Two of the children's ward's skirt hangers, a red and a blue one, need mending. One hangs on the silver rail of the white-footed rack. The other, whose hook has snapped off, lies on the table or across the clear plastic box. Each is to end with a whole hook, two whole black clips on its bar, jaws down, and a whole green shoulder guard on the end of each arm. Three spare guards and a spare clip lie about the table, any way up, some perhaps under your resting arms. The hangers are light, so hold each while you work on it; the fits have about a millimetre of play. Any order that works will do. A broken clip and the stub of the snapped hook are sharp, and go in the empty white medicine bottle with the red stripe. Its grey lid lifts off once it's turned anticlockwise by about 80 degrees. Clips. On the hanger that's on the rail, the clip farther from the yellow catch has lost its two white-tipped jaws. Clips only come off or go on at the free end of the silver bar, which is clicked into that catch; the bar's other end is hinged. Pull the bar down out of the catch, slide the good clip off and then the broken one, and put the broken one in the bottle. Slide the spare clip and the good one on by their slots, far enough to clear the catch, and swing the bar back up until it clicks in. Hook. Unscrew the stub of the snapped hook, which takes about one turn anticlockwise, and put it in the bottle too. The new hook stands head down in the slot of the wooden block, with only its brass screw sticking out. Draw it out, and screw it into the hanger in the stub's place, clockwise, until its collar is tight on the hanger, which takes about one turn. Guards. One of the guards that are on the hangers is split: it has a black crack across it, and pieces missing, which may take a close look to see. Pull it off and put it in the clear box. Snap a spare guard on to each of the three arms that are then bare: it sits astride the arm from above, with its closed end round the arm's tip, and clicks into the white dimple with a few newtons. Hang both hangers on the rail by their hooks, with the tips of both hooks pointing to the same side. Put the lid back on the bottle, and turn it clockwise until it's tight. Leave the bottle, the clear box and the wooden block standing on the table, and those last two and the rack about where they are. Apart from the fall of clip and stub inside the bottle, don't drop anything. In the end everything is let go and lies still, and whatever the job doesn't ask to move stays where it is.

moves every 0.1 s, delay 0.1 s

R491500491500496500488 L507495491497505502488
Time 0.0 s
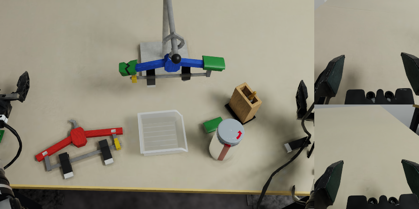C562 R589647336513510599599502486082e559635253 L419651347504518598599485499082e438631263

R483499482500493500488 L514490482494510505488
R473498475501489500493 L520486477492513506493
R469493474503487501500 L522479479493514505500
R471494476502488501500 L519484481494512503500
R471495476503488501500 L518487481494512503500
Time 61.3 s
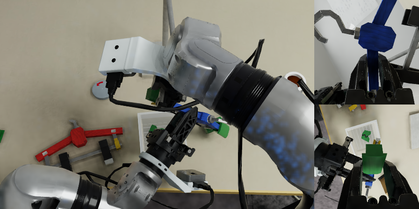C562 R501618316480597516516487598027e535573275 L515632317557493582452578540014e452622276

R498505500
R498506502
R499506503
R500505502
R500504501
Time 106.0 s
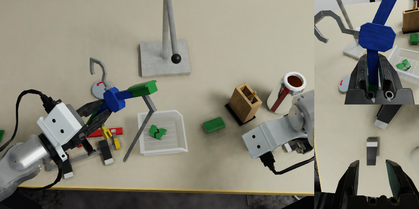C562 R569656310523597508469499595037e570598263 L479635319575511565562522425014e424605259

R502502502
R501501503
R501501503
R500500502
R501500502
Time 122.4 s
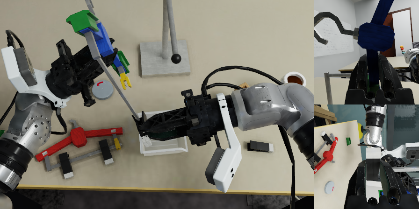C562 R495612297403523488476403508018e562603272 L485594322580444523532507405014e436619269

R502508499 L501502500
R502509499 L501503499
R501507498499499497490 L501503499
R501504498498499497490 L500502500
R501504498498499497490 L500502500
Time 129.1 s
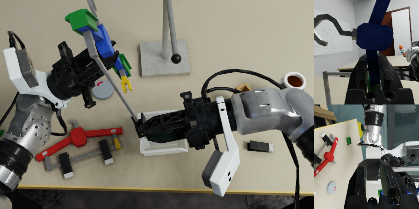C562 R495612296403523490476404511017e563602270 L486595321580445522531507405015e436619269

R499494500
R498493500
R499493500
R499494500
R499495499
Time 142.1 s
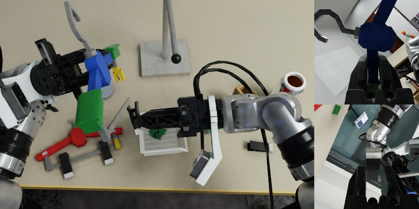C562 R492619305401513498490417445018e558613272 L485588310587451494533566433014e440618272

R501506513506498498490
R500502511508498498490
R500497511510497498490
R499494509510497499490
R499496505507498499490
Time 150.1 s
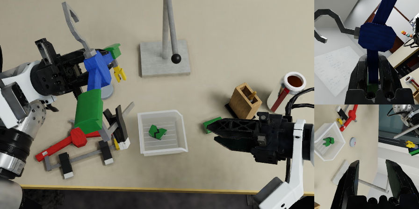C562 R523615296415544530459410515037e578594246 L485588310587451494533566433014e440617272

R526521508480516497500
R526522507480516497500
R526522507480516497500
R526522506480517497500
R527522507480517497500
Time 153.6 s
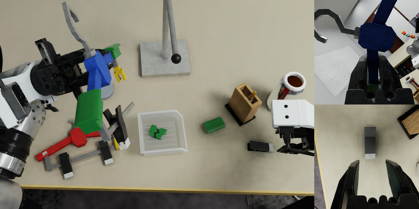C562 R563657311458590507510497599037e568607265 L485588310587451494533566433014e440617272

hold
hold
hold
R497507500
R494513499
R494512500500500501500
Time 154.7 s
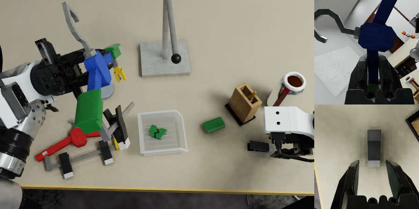C562 R560663310457590506510498599037e567611265 L485588310587451494533566433014e440617272

R496508501
R496508501
R496506501
R497503502500499500463
R499501501500500500463
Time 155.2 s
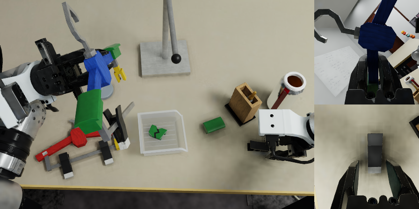C562 R559666310457590506510498599024e566612266 L485588310587451494533566433014e440617272

R499500501500500500477
R499499501500500500483
R500500501500500500483
R500500501500500500483
hold
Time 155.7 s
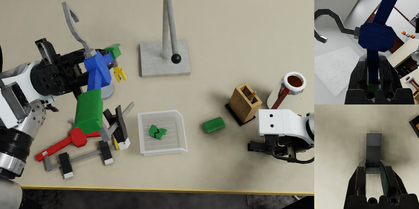C562 R559666310457590506510498599018e566612266 L485588310587451494533566433014e440617272

hold
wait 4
R498487500 L502501497503500501490
R497475500500500502490 L504502495505500502490
R485467500498500510490 L506503493507500504490
R473466501497500518490 L507503492507500504490
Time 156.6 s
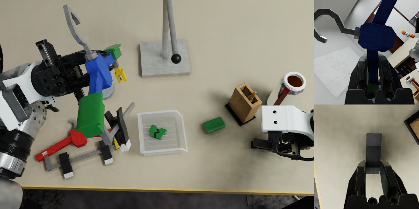C562 R559660310456590505510499599018e568609265 L486589309588453493532569435014e440618273

R478476502498501515490 L505502494505500503490
R477478502498501516490 L504501494506500503490
R474477503497502518490 L504501494506500503490
R468473504497502522490 L506502493508500504490
R466472503497502524490 L507502492508500505490
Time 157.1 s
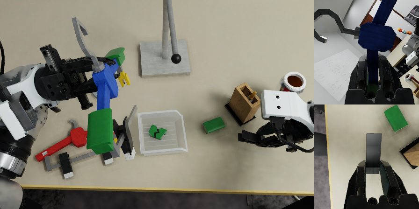C562 R548651311435576501511508599018e567608266 L488590307590457488528576441014e440617273

R465472503497502524490 L507502492508500505490
R465473502497502524490 L507502492508500504490
R464475501497502524490 L506501492508500504490
R464475500497502524490 L506501492508500504490
R464474501497502525490 L506501492508500504490
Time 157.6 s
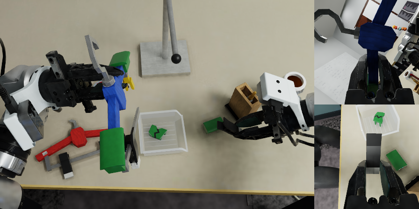C562 R535642311415552500511517598018e566610266 L490591304592465484523583450014e439617273

R464473502497503525490 L506501493508500503490
R464474502497503525490 L506501493508499504490
R464474502497503524490 L506502493508500504490
R463475503498502524490e495507502 L507502492508500504490
R463475504498502524490 L506501493508500503490
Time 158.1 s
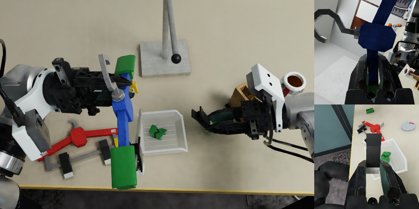C562 R521634312402521503508525596018e565614266 L493592301594472480518589459014e439615273

R462478505498503524490 L506502492508500504490
R461478506498503524490 L506501493508500503490
R475483505499502517490 L504501495505500502490
R479484506500502515490 L503500496504500502490
R481486507500503514490 L503500496504500502490
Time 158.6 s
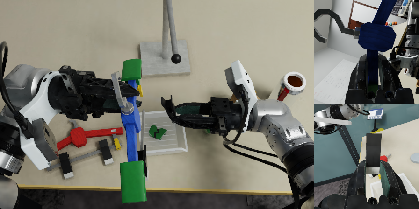C562 R507629314400495505503531595018e560619268 L495593298595478477513593467014e439615273

R479487506500503514490 L503500496505499502490
R485489506500503512490 L503500497504499501490
R489489501500502509490 L502499497503500501490
R492489497500502508490 L502499498503500501490
R494489494501501506490 L501499498
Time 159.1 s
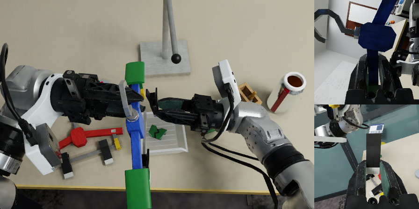C562 R499627315402482508502533595018e556623269 L496594297595482476511595471014e438614273

R495488494501501506490 L501499498503500501490
R495488495501501506490 L501499498
R495489495501501506490 L501499499503500500490
R495489495501500506490 L501499499
R497490496501500505490
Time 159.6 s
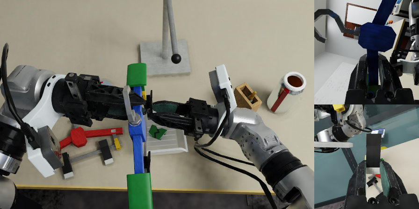C562 R497626313403478509501532595018e557624268 L497594296596484475509596475014e438614273

R498492498501500504490 L500498500
R499493499500500503490 L500498500
R500494499 L500498500
R500494499 L499498500
R500494499
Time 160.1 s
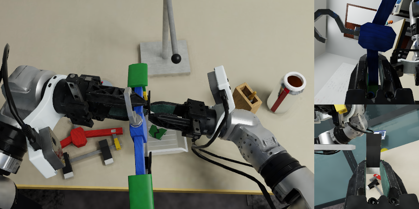C562 R496625312403476508500532595018e557624267 L497594296596484476510596475014e438614273

R501496500
R501497500
hold
hold
hold
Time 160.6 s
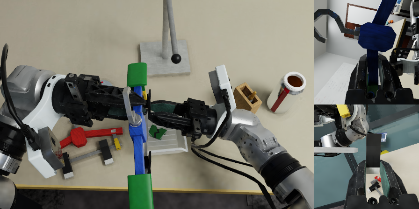C562 R496623312404474508500532595018e557624267 L497594296596484476510596475014e438614273

hold
R501500498
R501500496501500499490
R501499495
R500498495501500498490
R500498494
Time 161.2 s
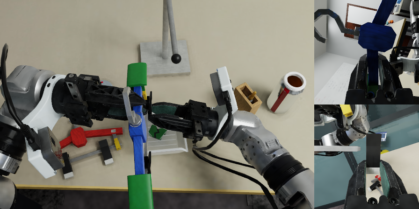C562 R497623311403475509500532595018e559624266 L497594296596484476510596475014e438614273

R500498494
R499498494
R499497494
R499498494
R499498494
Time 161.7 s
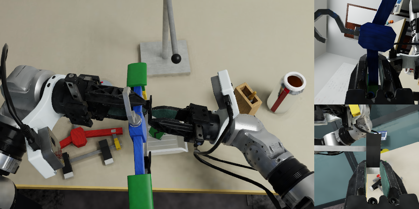C562 R497623308403477509501532595018e561624265 L497594296596484476510596475014e438614273

R500498497
R500498498
hold
hold
hold
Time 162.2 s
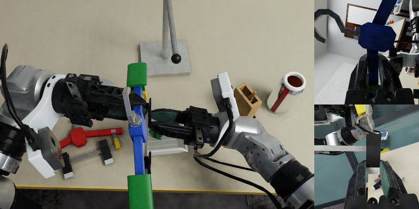C562 R497622307403476508500532595018e562623264 L497594296596484476510596475014e438614273

hold
R500497494500499500490
R500494487500498500490
R500493482
R499492481
R499492483
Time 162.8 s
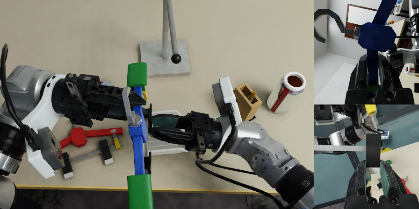C562 R497621303403477508500533595018e564623262 L497594296596483475510596476014e438614273

R499493486
R499494489
R499495490500500501490
R499495491
R499496490
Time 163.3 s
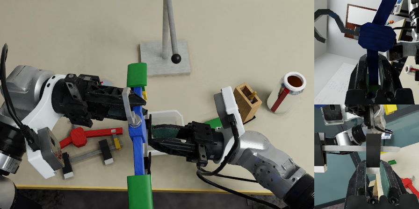C562 R497619298403477508500533594018e567622258 L497594296596484475510596476014e438614273

R499496491500500501490
R500497494
R500498497
hold
hold
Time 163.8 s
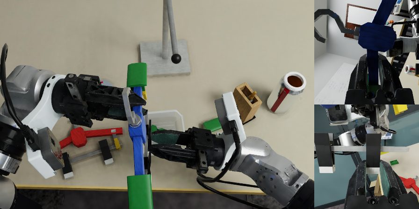C562 R497618296403477508500533594018e568622258 L497594296596484475510596476014e438614273

R499494502506500501490
R499490505511499501490
R498487506516499501490
R498486506517498500490
R498485505517499500490
R498485505517498500490
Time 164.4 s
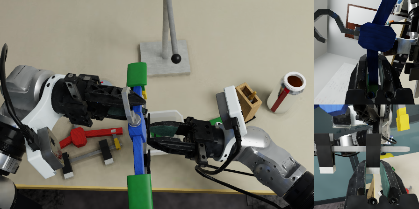C562 R496613298403474502498516599018e567621260 L497593296596483476511596476014e438614273

R499488504514499500490
R499490503512499500490
R499490502509499500490
R499487501508499500490
R499485501507500501490
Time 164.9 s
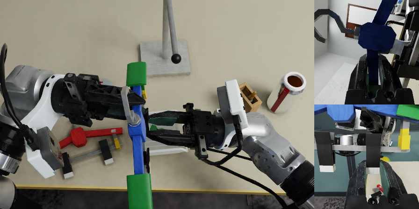C562 R496609299403475497496502600018e565620263 L497593296595483476511596476014e438614273

R500487500505500500490 L501502500
R500491500504500500490 L501502500
R500491500503500501490 L501502500
R500494500503500502490 L500502500
R499498500 L500502500
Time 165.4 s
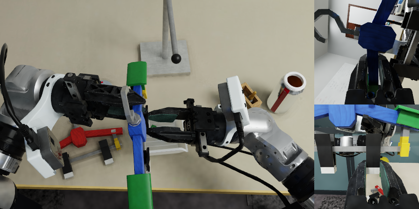C562 R496608299403476496496500600018e565619263 L497593296595482476511596476014e438614273

R499500501502500502490 L500502500
R499501501
hold
hold
hold
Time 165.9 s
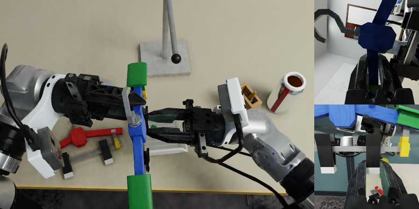C562 R496608299403475496496500600018e565620263 L497594296596484475510596476014e438614273

hold
hold
hold
R500499500500500500521
R500499500500500500521
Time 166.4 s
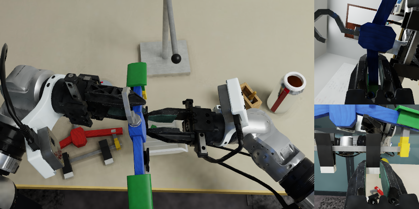C562 R496608299404474496496498600028e565620263 L497594296596485476509596475014e438614273

R500499500500500500517
L500495500
L500495500
L500496500
L500497500
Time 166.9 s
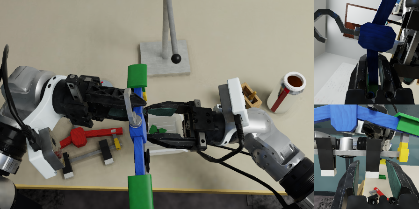C562 R496608299404474496496498600037e565620263 L497594296596484476509596475014e438614273

L500497500
hold
hold
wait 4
R513504501 L500505503500492501490
R527508502 L500509505500484501490
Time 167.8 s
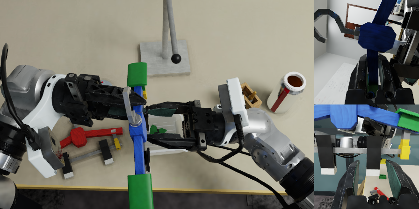C562 R497608299403474495496498600037e566619262 L497593296596482478513596475014e437614271

R538502503500503500500 L501515505500481503490
R540492503500505500500 L503513504500483503490
R535487501500505501500 L503509504501486502490
R533484499500505502500 L503510506501486502490
R534483499500505502500 L503511507501485502490
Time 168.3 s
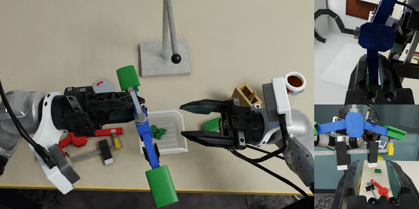C562 R513606300403475502502499600037e572615256 L497598299599484503516596477014e429616264

R533482500500505501500 L502511507500485502490
R533481500500505501500 L502511508501484502490
R536482501500506501500 L503512509501483502490
R532485502500506501500 L503512509501485502490
R519491502500504501500 L503513511501483502490
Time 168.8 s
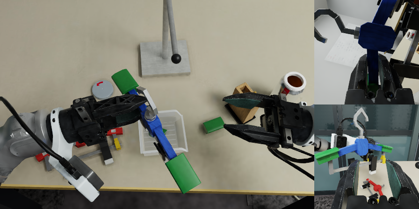C562 R528598299404474509510498599037e576609250 L498604304595486528520596480014e426618258

R508497502e501504496 L503515513500480502490
R504501502e500507498 L504519515500477503490
R503503502 L504519515500477503490
R503503502 L504520516500477503490
R502503502 L504521516500477503490
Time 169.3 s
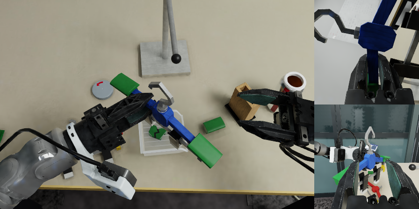C562 R529597299404473510511498599037e577609249 L499610309583489554523596484014e426622256

R501503501 L503522515501476503490
R501502501 L502523514501476503490
L501522512501476503490
L501521511501476503490
L500520510501476503490
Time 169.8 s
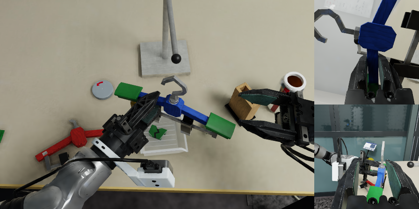C562 R530598300404474511512498599037e577610249 L502620316561493579525596490014e434630259

L498518509501478503490e531522505
Re499506499 L497513506502484503490e523516501
Re499506499 L496506507503489503490
L497502507503493502490
L499500507502495501490
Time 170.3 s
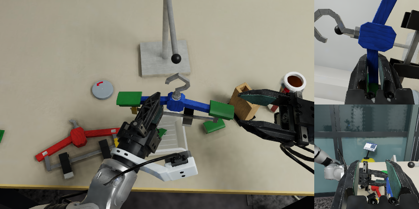C562 R530597300404474511511498599037e576611249 L501627320542495591523597494014e444637261

L499499506503496500490
L499497506503496500490
L500497506503497500490
L500496506503497500490
L499496503503498500490
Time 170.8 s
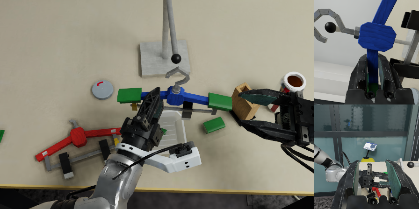C562 R530597300404474511511498599037e576611249 L500628324537496593523597495014e446637262

L501495500503499500490
L501495498503500500490
L501494498503500500490
L501494497503500500490
L501494497503500500490
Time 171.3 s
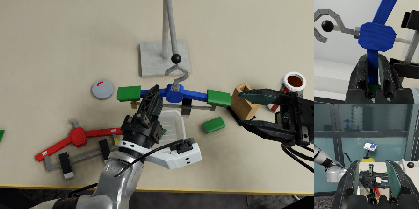C562 R530597300404474510511498599037e576611249 L500629325536496593523597495014e447637263

L501495497
L501497498
hold
hold
hold
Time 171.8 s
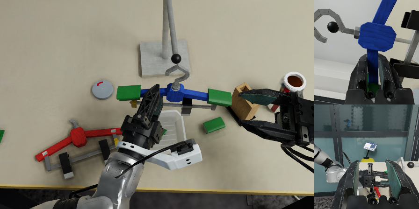C562 R530597300404474510511498599037e576611249 L500627324535494593523597498014e447637263

hold
L500500509
L500500519
L498500532500499499490
L496500538
L496501528
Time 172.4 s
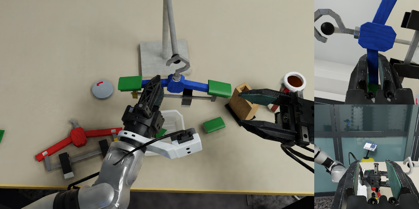C562 R530597300404474510511498599037e576611249 L501627332536493593523597499014e449636265

L496501525499497499490
L496501523499497499490
L497499524500497499490
L496500516
L496501514
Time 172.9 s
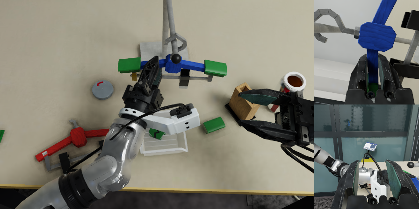C562 R530597300404474510511498599037e576611249 L500628341533493594522597499014e452634268

L498500512500499499490
L497499513
L498499512500498499490
L498498509
L497499508
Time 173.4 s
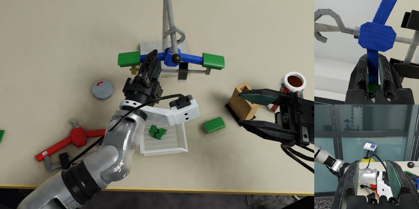C562 R530597300404474510511498599037e576611249 L499629345531494595522597499014e453633270

L499499508
L498501510500498498490
L499500508
L498499505499499499514
L499499503499500499510
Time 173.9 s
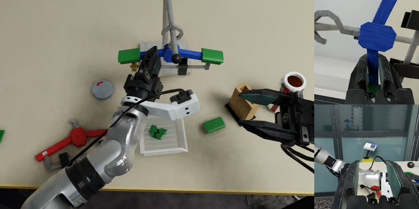C562 R530597300404474510511498599037e576611249 L499630348530493595523597500015e455632270

L499499502499500499507
L499499502
L498499502
L498500502
hold
